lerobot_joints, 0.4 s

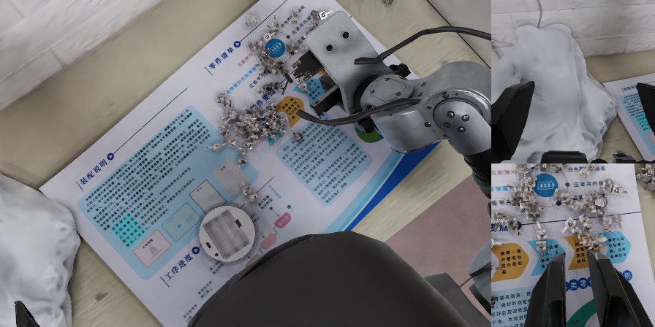R joints -13 -27 -12 -33 68 83 -43, 244 -213 39, 58 -10 -81, -1 -99 11, 16. L joints 54 60 36 -49 -65 2 3, 220 225 173, 93 -20 -32, -21 -98 0, 82. Camera 115 13 717, 15 -12 -98, -60 -80 0
{"right_j1.pos": -12.6, "right_j2.pos": -27.1, "right_j3.pos": -11.9, "right_j4.pos": -33.0, "right_j5.pos": 68.4, "right_j6.pos": 83.4, "right_j7.pos": -42.7, "right_grip.pos": 19, "left_j1.pos": 54.2, "left_j2.pos": 59.9, "left_j3.pos": 35.9, "left_j4.pos": -49.4, "left_j5.pos": -65.1, "left_j6.pos": 1.9, "left_j7.pos": 3.1, "left_grip.pos": 100}

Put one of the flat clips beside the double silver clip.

{"right_j1.pos": -15.0, "right_j2.pos": -32.7, "right_j3.pos": -4.5, "right_j4.pos": -28.1, "right_j5.pos": 73.4, "right_j6.pos": 75.9, "right_j7.pos": -41.3, "right_grip.pos": 19, "left_j1.pos": 54.2, "left_j2.pos": 59.9, "left_j3.pos": 35.9, "left_j4.pos": -49.4, "left_j5.pos": -65.1, "left_j6.pos": 1.9, "left_j7.pos": 3.1, "left_grip.pos": 100}
